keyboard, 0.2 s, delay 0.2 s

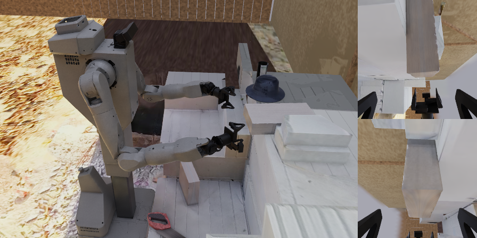R 316 951 1267, 85 1 53, 0 100 -3, 89. L 324 972 1609, 64 1 -77, -4 -100 -5, 89. Camera 1608, 0 56 83, 100 0 0

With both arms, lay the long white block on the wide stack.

R> d4 w2 L> d3 r1 s7
